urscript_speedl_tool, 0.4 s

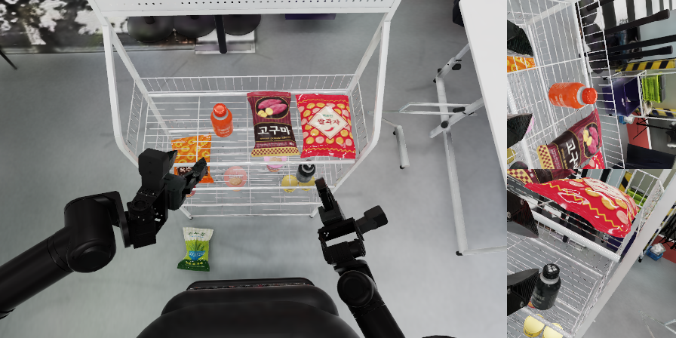R 218 924 264, -2 55 83, 48 74 -48, 41. L -160 749 289, 20 59 78, 97 0 -25, 65. Camera 915, 0 95 32, 100 0 0

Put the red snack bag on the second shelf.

speedl(in_tool([0.069, -0.095, -0.042, -0.02, 0.00, 0.98]), a=5) # right
rq_move(150) # right
speedl(in_tool([0.000, 0.000, 0.000, 0.00, 0.00, 0.00]), a=5) # left
rq_move(83) # left
